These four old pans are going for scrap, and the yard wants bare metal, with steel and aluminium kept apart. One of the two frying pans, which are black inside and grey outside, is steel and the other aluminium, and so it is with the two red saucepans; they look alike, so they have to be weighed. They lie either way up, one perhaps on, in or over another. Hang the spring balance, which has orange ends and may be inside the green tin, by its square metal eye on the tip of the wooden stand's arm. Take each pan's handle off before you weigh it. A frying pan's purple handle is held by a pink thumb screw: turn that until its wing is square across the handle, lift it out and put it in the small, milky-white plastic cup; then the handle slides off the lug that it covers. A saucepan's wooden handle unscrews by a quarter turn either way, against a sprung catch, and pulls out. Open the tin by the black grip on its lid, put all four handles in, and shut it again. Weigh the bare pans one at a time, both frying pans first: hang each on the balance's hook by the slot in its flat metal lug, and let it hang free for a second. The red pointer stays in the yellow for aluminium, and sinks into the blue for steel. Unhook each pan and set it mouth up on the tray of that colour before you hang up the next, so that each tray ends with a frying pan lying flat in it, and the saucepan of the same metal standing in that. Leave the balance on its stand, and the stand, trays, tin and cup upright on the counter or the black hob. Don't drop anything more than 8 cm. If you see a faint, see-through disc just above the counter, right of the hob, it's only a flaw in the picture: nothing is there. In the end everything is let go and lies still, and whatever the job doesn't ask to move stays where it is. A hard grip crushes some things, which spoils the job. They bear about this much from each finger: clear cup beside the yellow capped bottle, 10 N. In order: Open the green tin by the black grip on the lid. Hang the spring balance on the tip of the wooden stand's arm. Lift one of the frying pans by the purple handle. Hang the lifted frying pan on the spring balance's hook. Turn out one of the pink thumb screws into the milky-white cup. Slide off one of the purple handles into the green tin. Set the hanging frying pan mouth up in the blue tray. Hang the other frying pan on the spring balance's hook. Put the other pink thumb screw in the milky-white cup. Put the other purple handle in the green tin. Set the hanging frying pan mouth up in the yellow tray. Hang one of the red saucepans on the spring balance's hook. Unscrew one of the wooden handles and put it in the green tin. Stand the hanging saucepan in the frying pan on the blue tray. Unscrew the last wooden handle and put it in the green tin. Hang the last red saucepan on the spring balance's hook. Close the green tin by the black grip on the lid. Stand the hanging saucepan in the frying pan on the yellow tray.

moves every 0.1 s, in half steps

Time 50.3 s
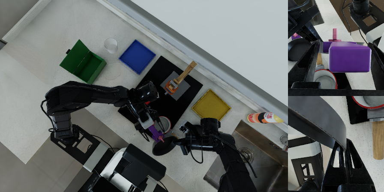C580 R536692231436576494564558550004 L513665240552526419415504447064

L491490518
L493492514
L490494514
L492494517
L493492514
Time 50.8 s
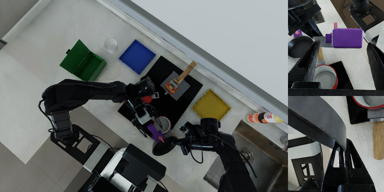C580 R536692231436576494564558550004 L511664243552526419415504447064

L493492514
L493492514
L493494514
L496496508
L499498503
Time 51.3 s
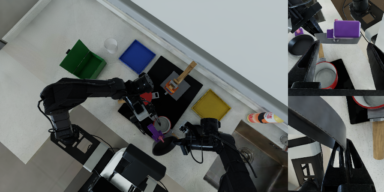C580 R536692231436576494564558550004 L509663246553526419416504447064

hold
hold
L492510527510506500500
L483524553521512503500
L487526559522510507500
R482506505491510497497 L478500549517508508500
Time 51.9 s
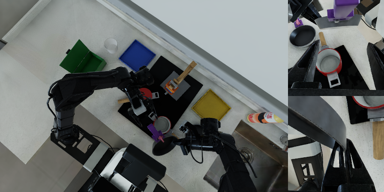C580 R535692231436576494566559547004 L505666254546537419411510455064

R465510509478522493497 L463472545518510505500
R470508506487512495497 L472472531512504504500
R473508504489508495497 L484460498501498502492
R475512505486514493497 L482448474494496499492
R470512509486514493497 L476438461493498497495
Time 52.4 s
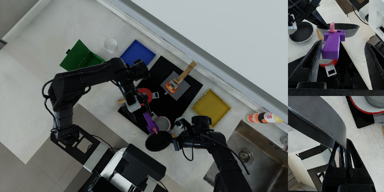C580 R529693233439579493575561528004 L500657256544541420411510456057

R476510504489508495497 L483452471
R471512507484514494497 L483488485513508501492
R459512511477524491497 L482514498528516505492
R451514516478524489497 L486530507533520506492
R449514518478522489497 L491538516532520505495
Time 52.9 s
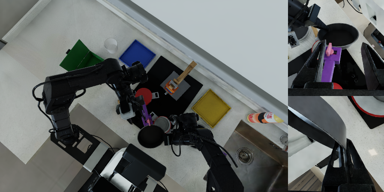C580 R520696234443581488582558500004 L495657255535557425407516468046

R449514518477524491497 L495548521533520506494
R451514516477524491497 L496552522533520506500
R451512516478524489497 L496552522533518506495
R449512518478524489497 L495554525533518506500
R452512515480522492497 L497550524529518504495
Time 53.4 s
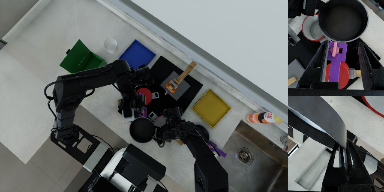C580 R510699236446582482582547469004 L493669261521577440402518488039

R460512515483518492497 L501544519525516505500
R467508512487514492497 L500536514519512504500
R481504511495506496497 L502520506511508502500
R491502508 L499516506508506502494
R497500507 L497518507511506502494
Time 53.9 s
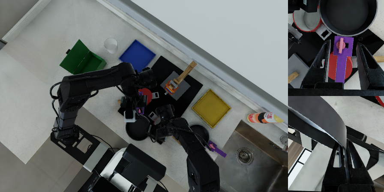C580 R504700238448582478580539456004 L493676265514587453401516500032

R497500507 L498520508511506502500
R497500507 L499518506508506502500
R497500507 L501518504507506503500
R498500504 L498518504507506503500
L498516504508506502500
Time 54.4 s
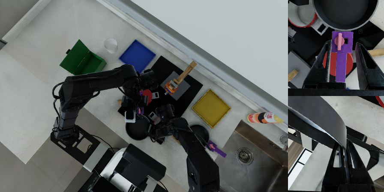C580 R504700238448583479580540456004 L493680267511591459401515506031

L499512503506504501500
L500506500
hold
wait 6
L507516500496502501500
L511530502494504502500
